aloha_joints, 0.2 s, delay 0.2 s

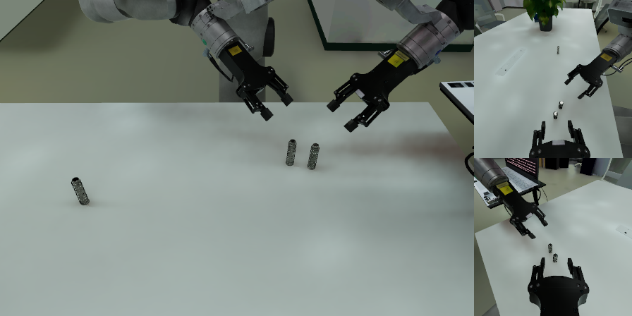R joints 5 25 -37 -120 21 48 2, 389 36 122, 57 63 -53, 74 -67 1, 54. L joints -28 56 36 -98 -24 28 -57, 421 157 123, 20 -69 -70, -96 -28 0, 55. Camera 945 -51 508, -73 3 -68, 3 100 1
[-0.494, 0.976, 0.634, -1.702, -0.411, 0.491, -0.999, 0.79, 0.089, 0.438, -0.641, -2.087, 0.374, 0.833, 0.037, 0.78]

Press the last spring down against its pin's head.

done
